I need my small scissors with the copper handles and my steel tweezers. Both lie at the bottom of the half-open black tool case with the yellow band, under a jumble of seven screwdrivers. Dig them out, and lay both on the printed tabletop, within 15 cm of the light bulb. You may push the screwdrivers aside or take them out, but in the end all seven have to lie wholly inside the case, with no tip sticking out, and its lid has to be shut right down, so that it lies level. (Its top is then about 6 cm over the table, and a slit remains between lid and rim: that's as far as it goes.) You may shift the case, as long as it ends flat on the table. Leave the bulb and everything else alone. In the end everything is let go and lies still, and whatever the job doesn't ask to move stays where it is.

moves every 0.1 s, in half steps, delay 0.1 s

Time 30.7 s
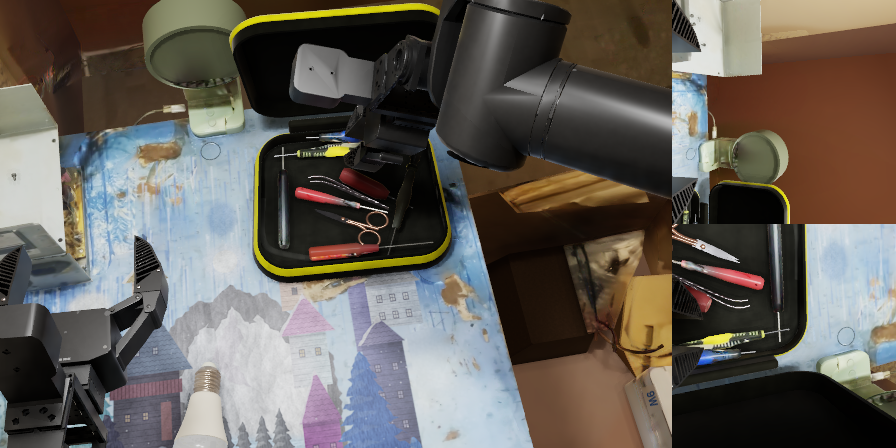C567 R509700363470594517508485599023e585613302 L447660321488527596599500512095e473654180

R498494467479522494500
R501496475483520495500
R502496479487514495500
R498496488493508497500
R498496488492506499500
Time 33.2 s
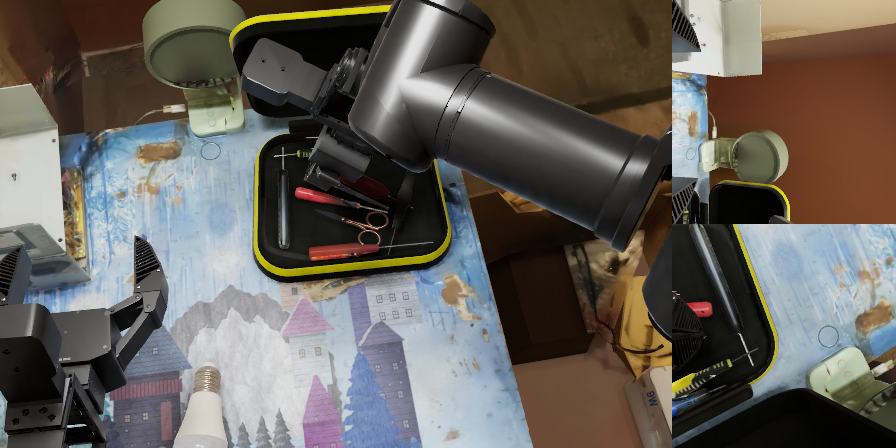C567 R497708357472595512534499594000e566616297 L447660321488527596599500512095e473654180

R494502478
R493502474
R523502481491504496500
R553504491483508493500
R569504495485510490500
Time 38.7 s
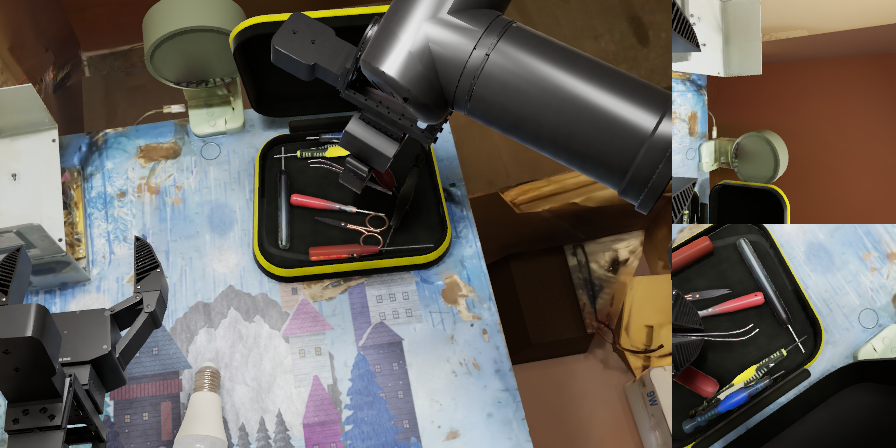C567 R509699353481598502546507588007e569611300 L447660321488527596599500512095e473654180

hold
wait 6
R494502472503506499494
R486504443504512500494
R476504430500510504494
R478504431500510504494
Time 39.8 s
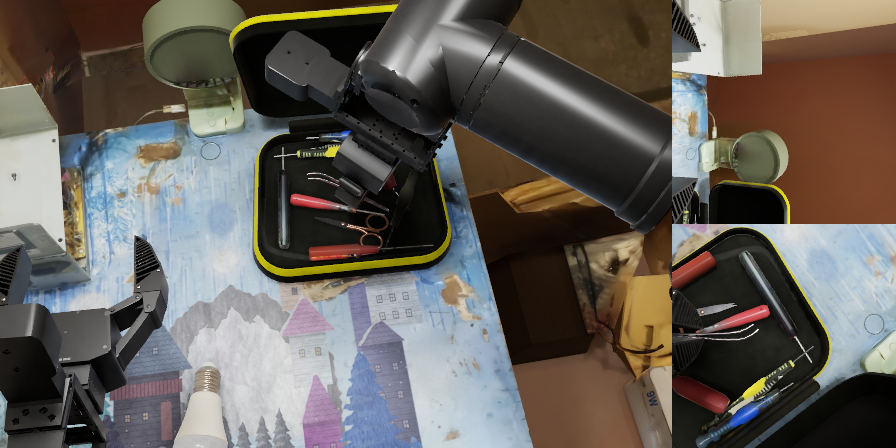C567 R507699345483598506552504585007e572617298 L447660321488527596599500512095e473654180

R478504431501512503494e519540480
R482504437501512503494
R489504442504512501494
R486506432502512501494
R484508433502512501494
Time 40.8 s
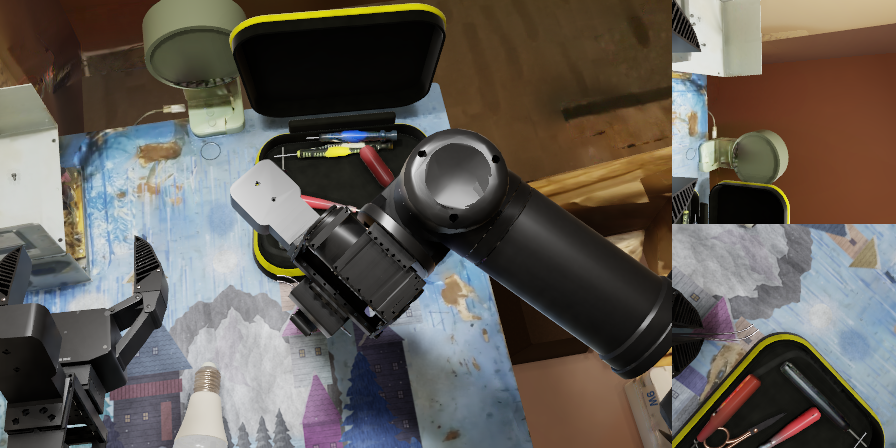C567 R499702313484598515569499573007e576639280 L447660321488527596599500512095e473654180

R485524440e516516483
R493514465500502500494e520502504
R499516480
R497520481
R496522477
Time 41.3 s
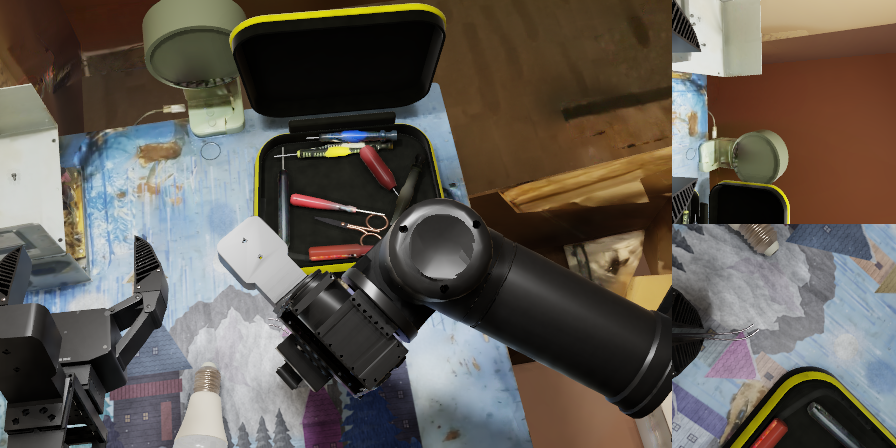C567 R497707304484598515569500572007e579642277 L447660321488527596599500512095e473654180

R495518481e516492515
R495512485e516486524
R504510495
R500510489
R497512490
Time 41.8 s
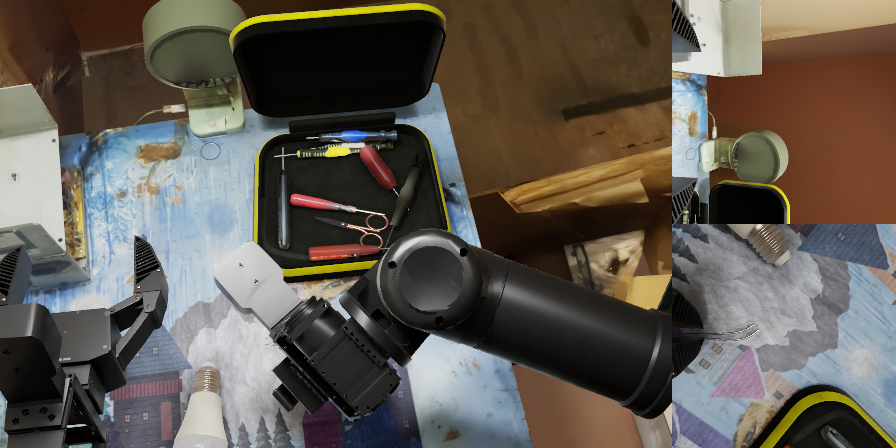C567 R496711300484598515569500572007e580641279 L447660321488527596599500512095e473654180

R498512488e508492512
R499508491e510488517
R504504501
hold
hold
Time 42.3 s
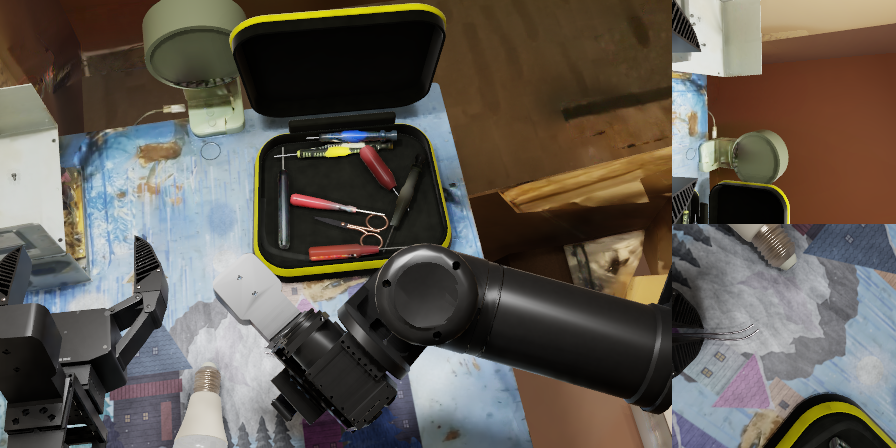C567 R496712298485598515569500572007e581640280 L447660321488527596599500512095e473654180

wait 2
R500498500500500500514
R500496500500500500508
R502464501502500501506
R502434501e513480527
R501440530502490501500e506456550
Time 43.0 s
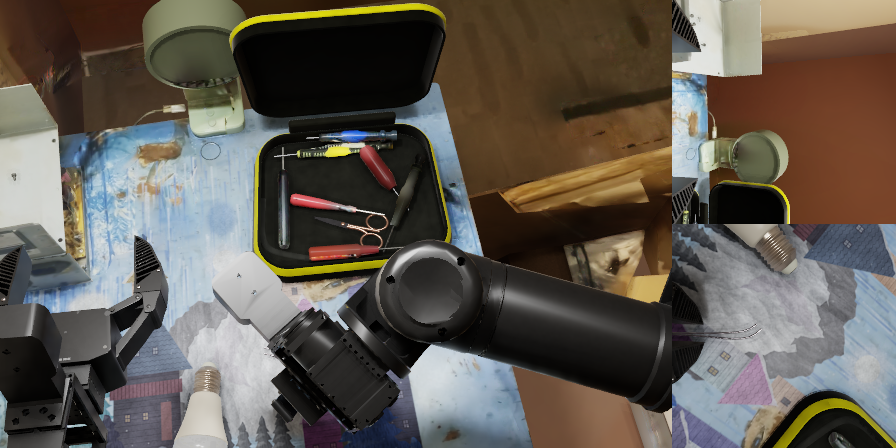C567 R496708297484598515569500572014e582639281 L447660321488527596599500512095e473654180

R505462562504480500500
R510482551503486497500
R510494551503486497500
R509502559503478499500
R509498568503480497500e489444543
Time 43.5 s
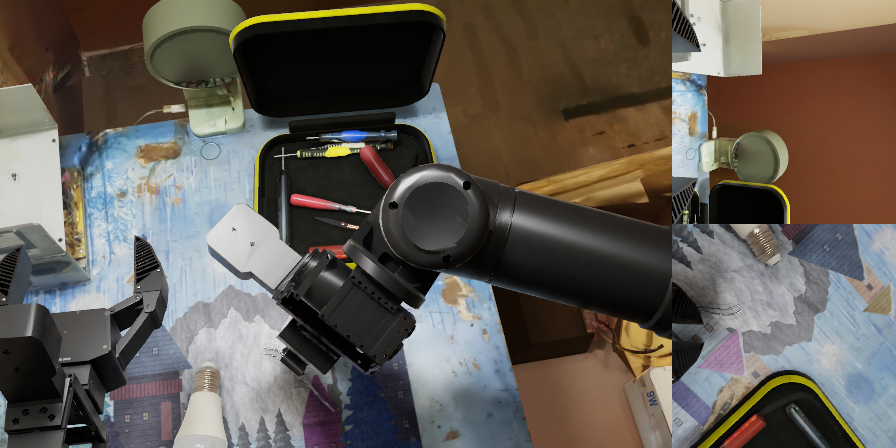C567 R497701311481597514556499583014e581628292 L447660321488527596599500512095e473654180

R510498566503480497500e487438542
R513500574506476496500
R514500566504480495500
R511498565504480495500
R509500568503476497500
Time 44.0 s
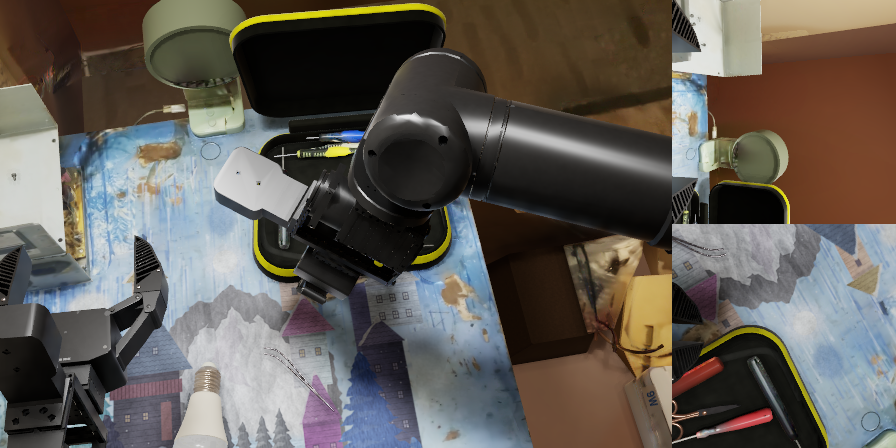C567 R498701327480597511538497593014e578614300 L447660321488527596599500512095e473654180

R511498565505480498500
R513502564506478496500
R512508567504472495500e482456512
R510506549506482496500
R508518523506480496500
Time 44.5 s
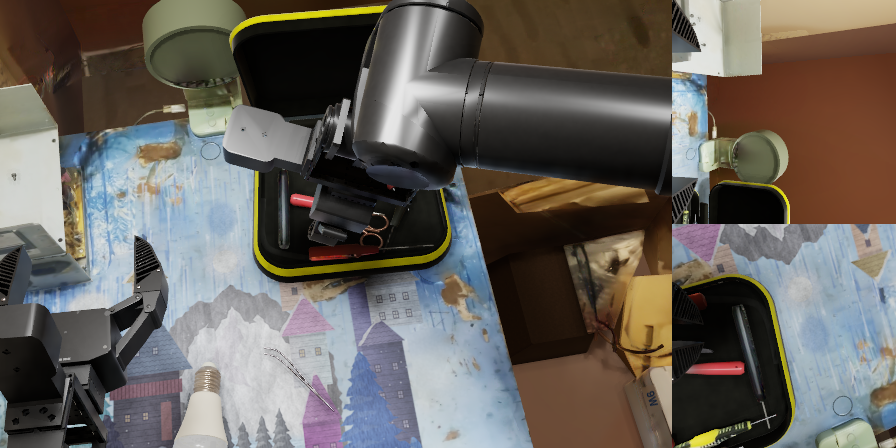C567 R500701343480597511518492598014e574605304 L447660321488527596599500512095e473654180

R502534505503470497500
R504530506503482497500
R504520510
R494512530
R492510546
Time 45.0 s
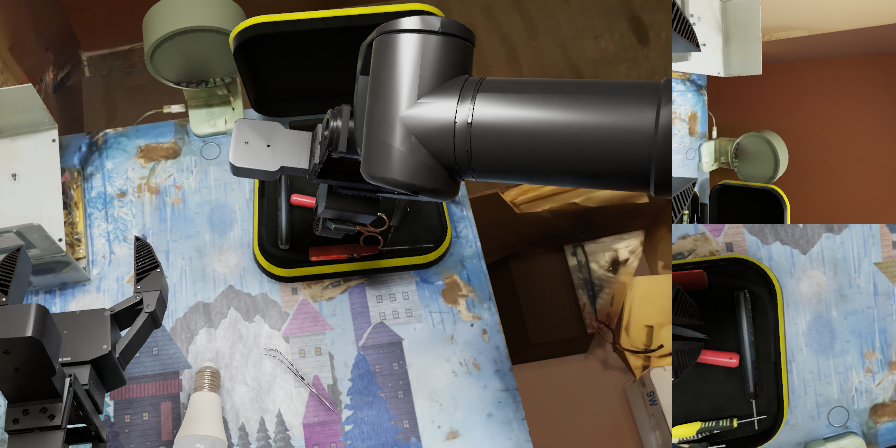C567 R500707346479597510504491600014e571604303 L447660321488527596599500512095e473654180

R494508553
R497508551
R500508537
R501506524
R503490508
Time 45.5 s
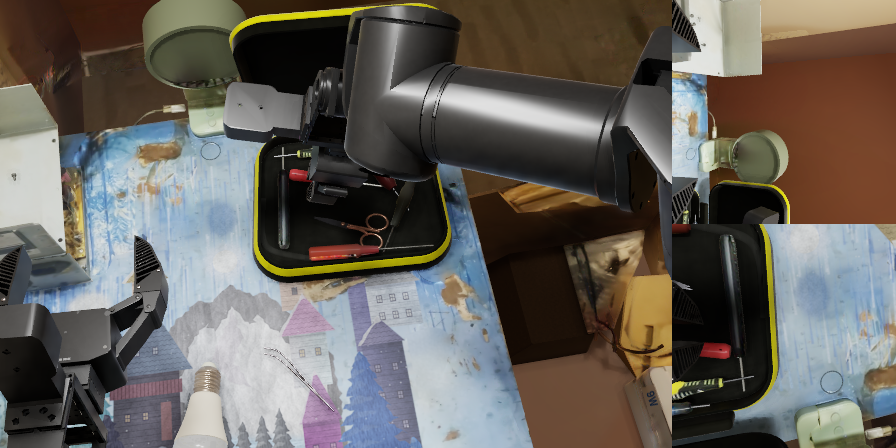C567 R498708356479597510504491599014e563605301 L447660321488527596599500512095e473654180

R505474493e526496510
R512468477492506499500e533492515
R510474459483512500500
R512480466486510497500
R506486485494506500500
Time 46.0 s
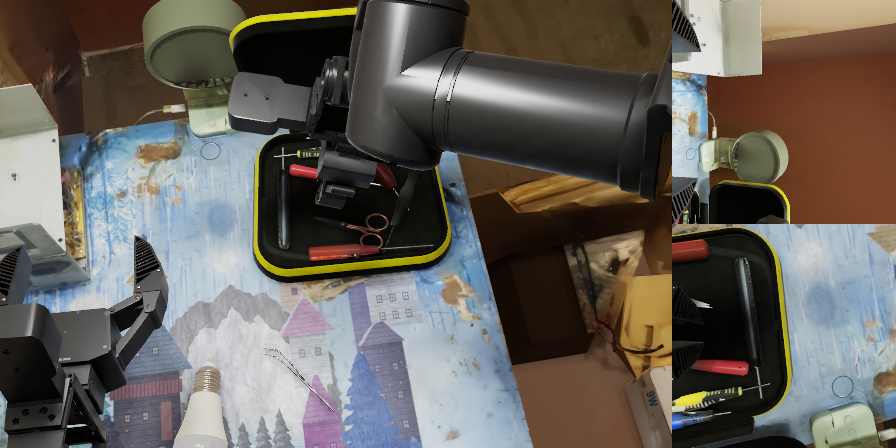C567 R501703350482598504510498599014e567604302 L447660321488527596599500512095e473654180

R508494486494506500500
R514496482493506497500
R509496482493506497500
R507496488494506500500
R506496490494506500500
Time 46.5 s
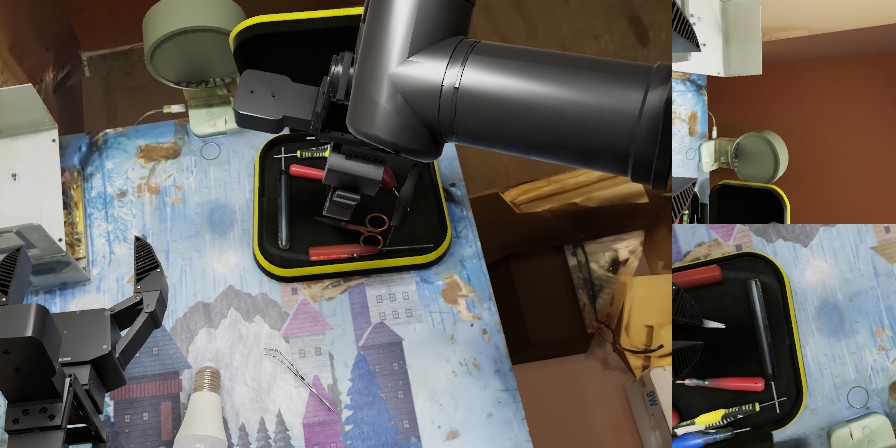C567 R504701346484599498515504599014e568603303 L447660321488527596599500512095e473654180

R509498488494506498500
R507498488494504498500
R506498490496504499500
R502498494e505510498
Re503510497
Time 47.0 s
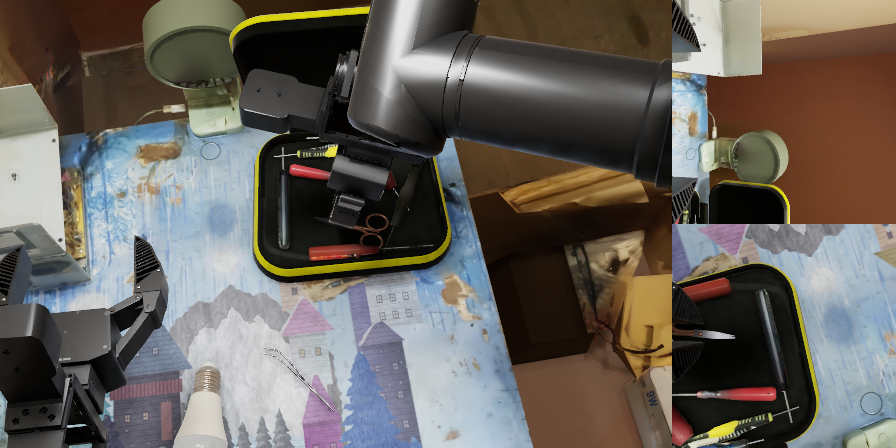C567 R505701344485599496518507598014e569603303 L447660321488527596599500512095e473654180

R499502493
hold
hold
hold
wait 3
R493510501501504509521
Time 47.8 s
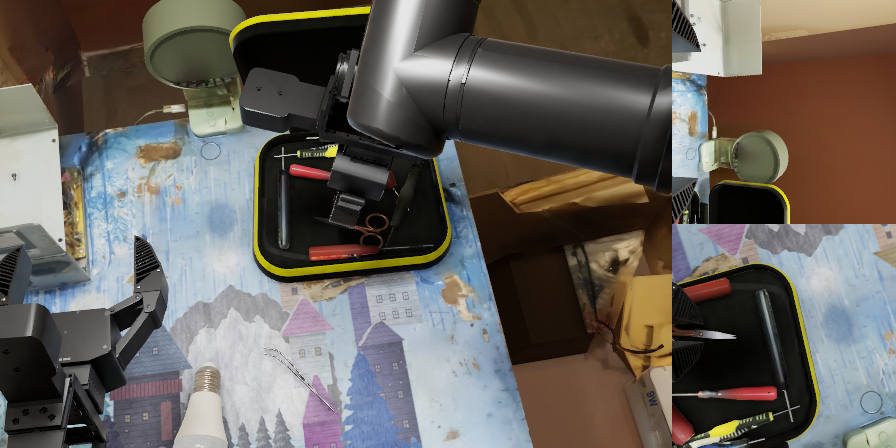C567 R505701344485599495519508598014e571605303 L447660321488527596599500512095e473654180

R488522504504508517521
R488526502504508517516
R486522497501506513506
R487516499502504512500
R496514500501502507500
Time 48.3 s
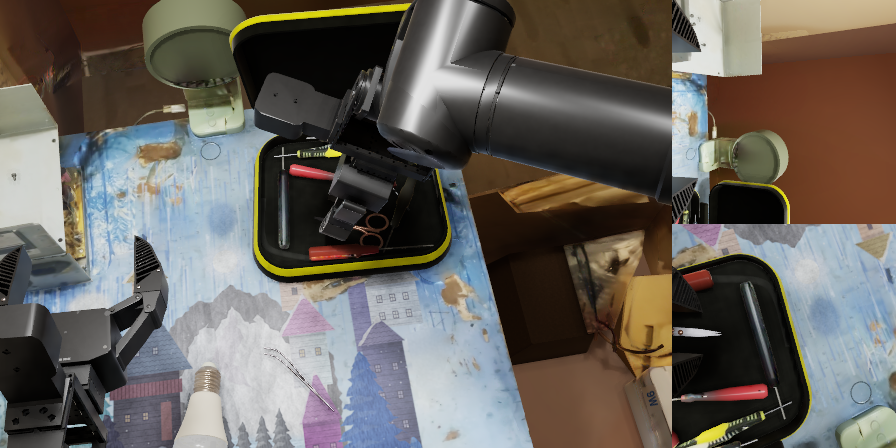C567 R502706345473596500524507597034e575610302 L447660321488527596599500512095e473654180

R499514497
R498512499
R500514500
R500512500
R500508500
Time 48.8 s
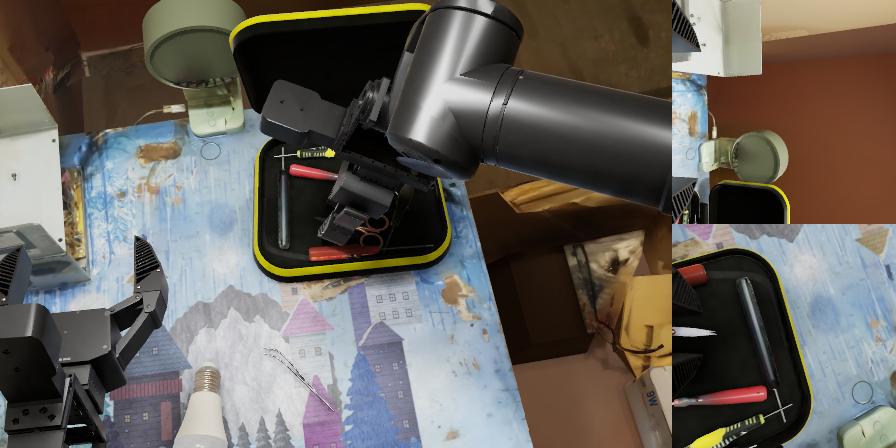C567 R502709344471596500524508597034e577612302 L447660321488527596599500512095e473654180

hold
hold
hold
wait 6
R498500499500500500489
R497498501500500500489
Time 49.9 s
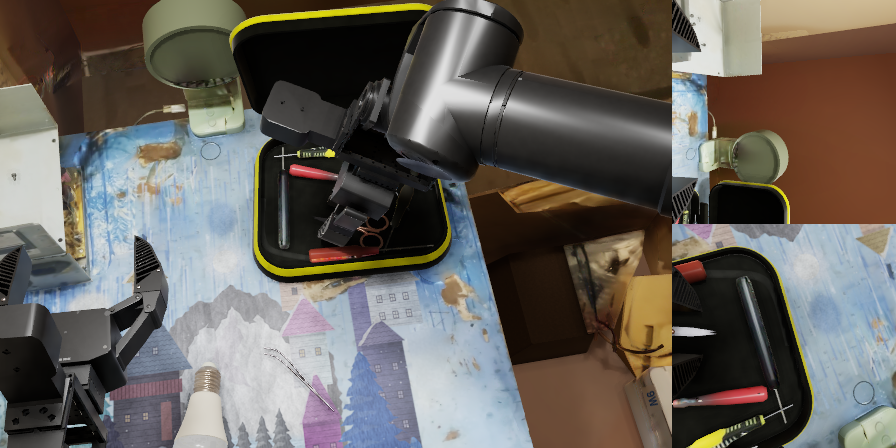C567 R502709344471596499524508597033e576612301 L447660321488527596599500512095e473654180

R494498504500496500491
R492498510501492498495
R487500512503490499500
R484500513502490501500
R487502512500490500500
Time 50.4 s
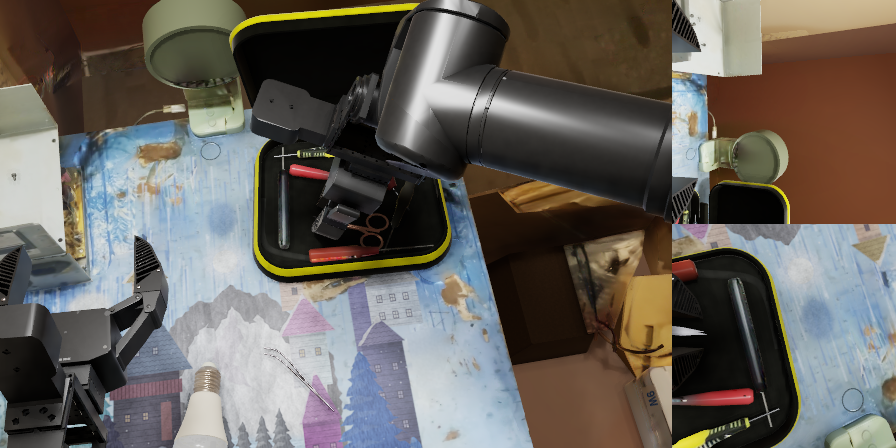C567 R499709346471596497518508598024e572611301 L447660321488527596599500512095e473654180

R494502510501494498500
R494500509501494498500
R492500510500492500500
R489502511502492501500
R488502513503492499500
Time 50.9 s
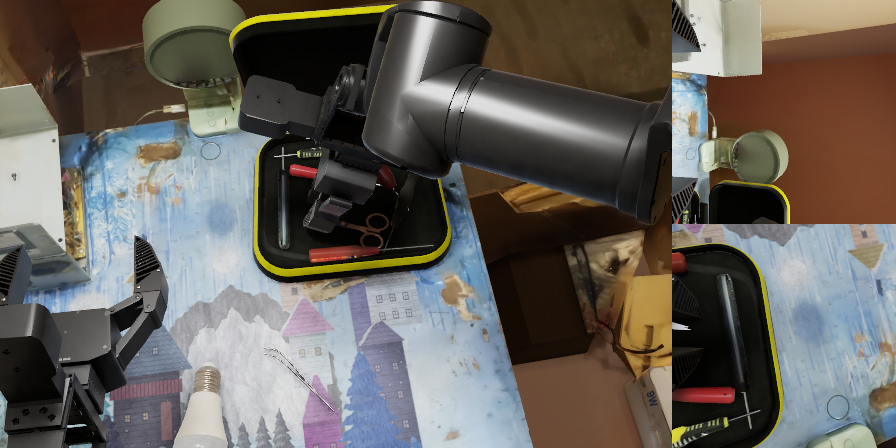C567 R497709347471596495511508599024e567610300 L447660321488527596599500512095e473654180

R494500509
hold
hold
hold
R515500495499510493509
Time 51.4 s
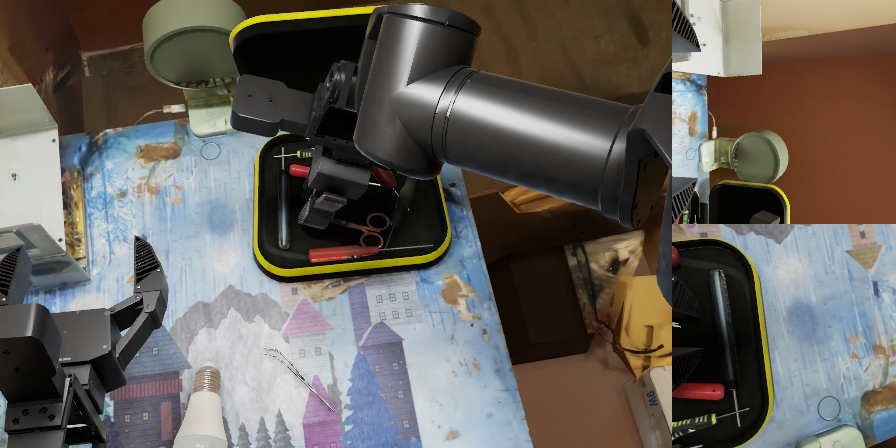C567 R496709348472596495509508599024e564610299 L447660321488527596599500512095e473654180

R526498489497520486509
R514498491497514490507
R508496490499512493500
R513498490498514488500
R509498488497512490500
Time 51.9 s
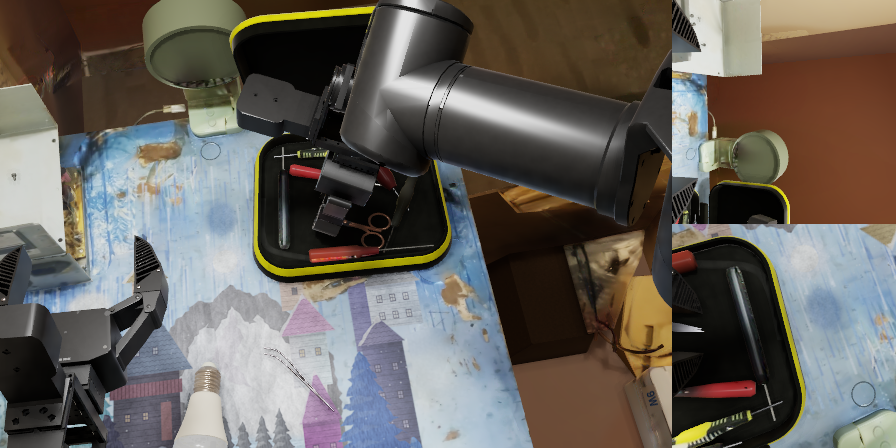C567 R502709346482598496524508597032e563609299 L447660321488527596599500512095e473654180

R503496493500510494500
R508500497499506497500
R509504495
R511506494
R509506495
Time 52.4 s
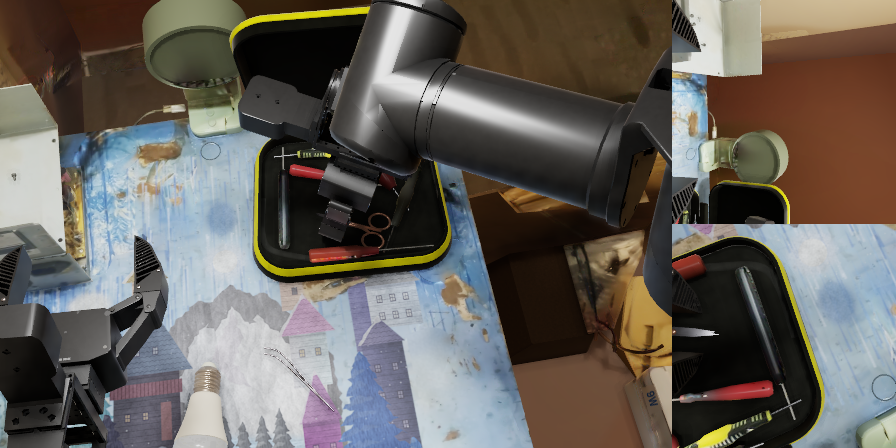C567 R504709345484599497529508595032e562609299 L447660321488527596599500512095e473654180

R504504495
R502504494
R502504494
R502504494
R502504494
